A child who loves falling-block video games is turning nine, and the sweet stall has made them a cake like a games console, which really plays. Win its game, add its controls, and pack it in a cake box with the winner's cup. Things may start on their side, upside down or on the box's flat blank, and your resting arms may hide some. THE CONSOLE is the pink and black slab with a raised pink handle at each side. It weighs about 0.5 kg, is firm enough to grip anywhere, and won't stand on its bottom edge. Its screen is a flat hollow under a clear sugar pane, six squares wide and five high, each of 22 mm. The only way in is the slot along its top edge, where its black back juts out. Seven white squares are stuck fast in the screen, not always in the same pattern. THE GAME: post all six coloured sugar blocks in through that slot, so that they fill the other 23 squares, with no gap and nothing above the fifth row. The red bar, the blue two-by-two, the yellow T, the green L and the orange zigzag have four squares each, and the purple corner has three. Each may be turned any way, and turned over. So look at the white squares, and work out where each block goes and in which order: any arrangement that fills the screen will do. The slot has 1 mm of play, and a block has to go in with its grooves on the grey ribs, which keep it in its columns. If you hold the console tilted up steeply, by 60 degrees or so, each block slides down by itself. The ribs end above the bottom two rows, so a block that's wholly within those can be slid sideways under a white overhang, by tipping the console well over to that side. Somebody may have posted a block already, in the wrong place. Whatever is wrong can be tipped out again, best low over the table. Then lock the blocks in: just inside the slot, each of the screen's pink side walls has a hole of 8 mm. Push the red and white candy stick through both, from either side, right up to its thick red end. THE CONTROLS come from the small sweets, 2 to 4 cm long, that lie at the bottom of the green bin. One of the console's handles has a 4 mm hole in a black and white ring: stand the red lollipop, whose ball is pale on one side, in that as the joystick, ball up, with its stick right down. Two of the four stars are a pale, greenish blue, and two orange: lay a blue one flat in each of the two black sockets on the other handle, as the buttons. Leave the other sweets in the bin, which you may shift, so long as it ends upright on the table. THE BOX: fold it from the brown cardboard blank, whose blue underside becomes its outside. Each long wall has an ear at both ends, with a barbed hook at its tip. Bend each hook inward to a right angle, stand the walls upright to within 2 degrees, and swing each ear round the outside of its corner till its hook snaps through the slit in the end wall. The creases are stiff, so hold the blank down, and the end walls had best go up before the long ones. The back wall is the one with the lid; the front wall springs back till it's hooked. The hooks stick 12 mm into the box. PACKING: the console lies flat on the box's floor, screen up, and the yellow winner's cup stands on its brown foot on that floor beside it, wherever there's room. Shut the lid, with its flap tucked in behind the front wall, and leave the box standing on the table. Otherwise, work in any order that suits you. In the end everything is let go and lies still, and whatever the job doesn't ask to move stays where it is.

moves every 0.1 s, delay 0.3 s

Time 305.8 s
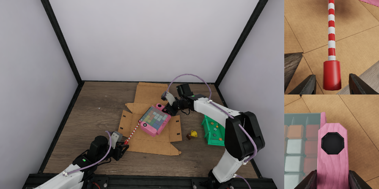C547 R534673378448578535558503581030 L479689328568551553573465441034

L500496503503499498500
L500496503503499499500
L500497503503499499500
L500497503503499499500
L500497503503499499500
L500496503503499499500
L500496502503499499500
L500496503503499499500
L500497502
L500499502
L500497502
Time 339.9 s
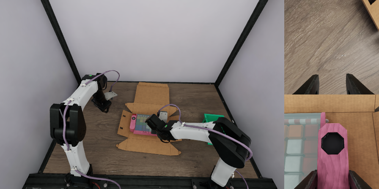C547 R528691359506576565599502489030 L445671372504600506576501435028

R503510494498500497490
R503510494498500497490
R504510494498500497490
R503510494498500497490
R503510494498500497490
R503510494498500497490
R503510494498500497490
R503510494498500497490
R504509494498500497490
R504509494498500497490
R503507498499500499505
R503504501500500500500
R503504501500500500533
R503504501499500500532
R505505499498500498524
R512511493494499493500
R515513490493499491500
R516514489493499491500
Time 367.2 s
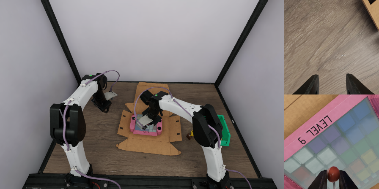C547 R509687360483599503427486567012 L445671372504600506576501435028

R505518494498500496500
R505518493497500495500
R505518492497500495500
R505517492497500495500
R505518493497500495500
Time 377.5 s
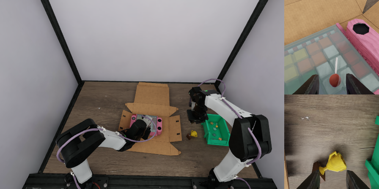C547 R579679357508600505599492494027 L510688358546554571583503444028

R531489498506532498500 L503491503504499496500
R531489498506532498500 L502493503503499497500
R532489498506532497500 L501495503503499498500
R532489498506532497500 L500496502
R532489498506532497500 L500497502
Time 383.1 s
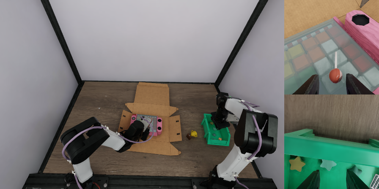C547 R617690356523597500507498400027 L510692358551553568579502439028

R496514504 L501498502
R496516502 L500498502
R496517502 L500498502
R496516502 L500498502
R496512503 L500498502
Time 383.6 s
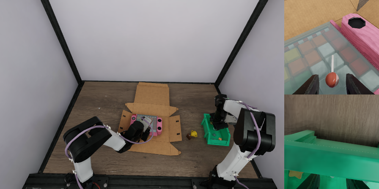C547 R617694357524597501507500400027 L511692358553550568578502438028

R496509502 L500498502
R496508502 L500498502
R496507501 L500498502
R496507501 L500498502
R496507501 L500498502
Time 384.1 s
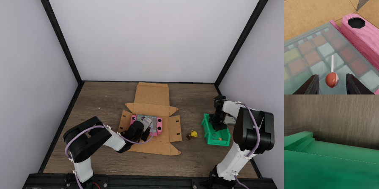C547 R617697357524597501507500400027 L511692358553550568578501438028

R495507500 L501498501
R496507500 L501498501
R495507500
R496507501 L501498500
R496507501 L501498501
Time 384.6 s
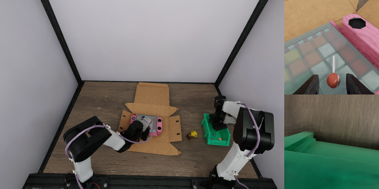C547 R617697357524597501507500400027 L511692358554550568578501437028

R496507501
R496507501
R496507501 L501498501
R496506501
R497503501
R498501501
R498501501
R498501501
R498501501
R499501501
R499501501
R499501501
R499501501
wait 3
R499501501500499501495 L501499500500500500495
R499501501500499501495 L501499500500500500495
R499501500500499501495 L501499500500500500495
R499501499499500501495 L501499500500500500495
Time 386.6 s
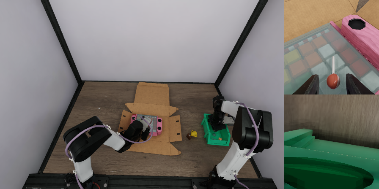C547 R616698357524597500508498400027 L511692359554550568578501437028

R499501499499500501495 L501499500500500500495
R499501498499500501495 L501499500500500500495
R499501498499500501495 L501499500500500500495
R499501497499500501495 L501499500500500500495
R499501497499500501495 L500499500500500500495
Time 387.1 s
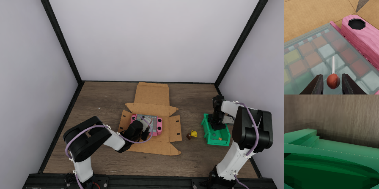C547 R616698358524597502508500400018 L511692359554550568578501437019

R499501497498500501495 L500499500500500500495
R499501496498500501495 L500499500500500500495
R499501496498500501507 L501499500500500500495
R499501497 L501499500500500500507
R499489497 L500485500
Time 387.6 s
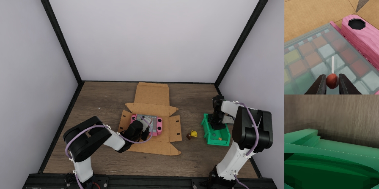C547 R616698359524597502508500400016 L511692359554550568578501437013

R499476497 L500471500
R500457498 L498459501496496499500
R501440500 L497450502493493497500
R501436500 L492465503487487496500
R500438496 L485487502481483497500
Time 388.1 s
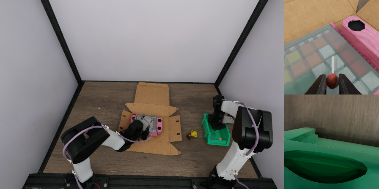C547 R616697358523597500508498400016 L511689359554550568578501437013

R499455492 L480507500476480499500
R499471490 L478513499474478499500
R499482491 L478508501475477497500
R500484494 L478503503476476496500
R500484497503500500500 L477503503477475496500
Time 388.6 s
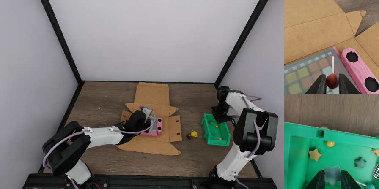C547 R616682360523597500508498400016 L511675361549555568584489448013

R501484498504500499500 L476504503477475496500
R501484499504500499500 L476506502476475497500
R501484499504499499500 L476509501475475497500
R501484499504500499500 L476511501475475498500
R501484499504500499500 L477512499474476497500
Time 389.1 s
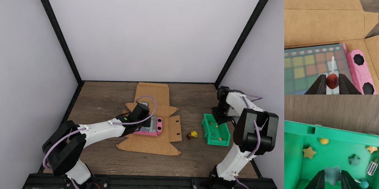C547 R615681359522597498508496400016 L508672363538567563593473473013

R501484499504500499500 L478511497474476497500
R501484499504500499500 L479510496474477497500
R501484499504500499500 L479509495474477496500
R501484499504499499500 L479509494474477496500
R501484499504499499500 L479509493473477496500
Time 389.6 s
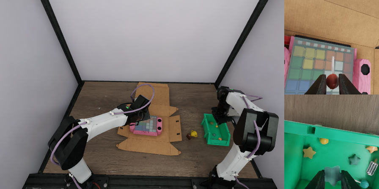C547 R615681359522597498508496400016 L504671366527580554594465505013

R501484499504500499500 L480509492473477496500
R501484499504500499500 L481508491473478496500
R501484499504500499500 L481508490473478497500
R502484499504500499500 L481507490473478497500
R501484499504500499500 L481506490473478497500
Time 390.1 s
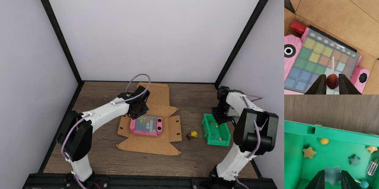C547 R615681359522597498508496400016 L500670369521589540585463537013

R501484499504500499500 L480506488472477496500
R501484499504500499500 L480506487472477496500
R501484499504500499500 L481505487472477496500
R502484499504500499500 L483504486472478496500
R501485499503499499500 L484504486471478496500
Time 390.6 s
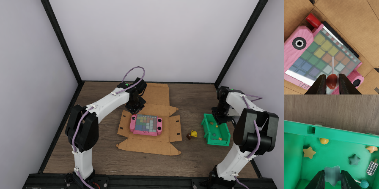C547 R615681359522597498508496400016 L496669372520595523571470564013

R501489499 L484503485471478496500
R500494500 L483504485471478496500
R501495500 L483504484471478496500
R501495501 L487508482475483497500
R501495501 L491511481480488498500
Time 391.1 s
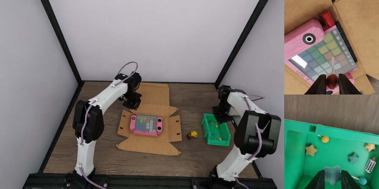C547 R615678358523597500508498400016 L492668375523597506551483584013

R501495501 L494513480484492500500
R501495501 L495513482487494500500
R501495501 L494516483488495501500
R501495501 L493519484488496501500
R501495501 L493518485489496502500
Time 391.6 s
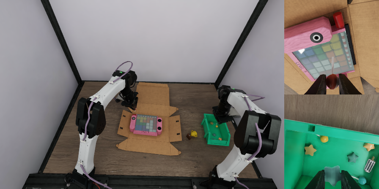C547 R615678358523597500508498400016 L490669375528596495537494593013

R501495501 L493515487490496501500
R501495502 L493513488491496501500
R501496502 L494512488491497501500
R501497502 L494511489492497501500
L494510489492497501500
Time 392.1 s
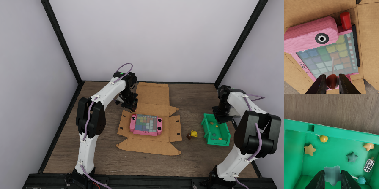C547 R615678358523597500508498400016 L489671374528596492536497593013

L494510489492497501500
L494510488492497502500
L494510488491497502500
L493510488491497502500
L493510488491497502500
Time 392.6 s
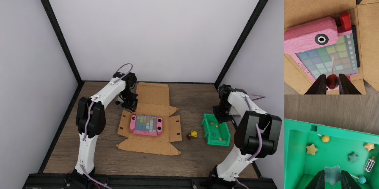C547 R615677359523597501509499400016 L489672374528596492536497593013

L493509488492497501500
L494509488492497501500
L493509488492497501500
L494508488492497501500
L494508488492497501500
L493508488492497502500
L493508488492497502500
L493508488492497501500
L493508488492497501500
L493508488492497502500
L494508488492497502500
L493508488492497501500
L493508488492497501500
L494508488492497502500
L494508488492497502500
L494508488492497502500
L493508488492497501500
L494508488492497501500
L494508489492498501500
L494506490493498501500
L495506490493498501500
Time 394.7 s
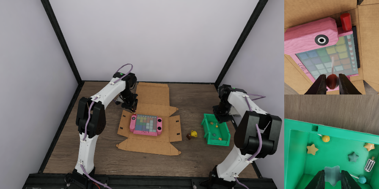C547 R615677359523597501509499400016 L489672374528596492535498594013

L495506491494498501500
L495506491494498501500
L495506491494498501500
L495506491494498501500
L495506491494498501500
L495506491494498501500
L496504492495499501500
L498503494496499501500
L499502495497500501500
L499502495
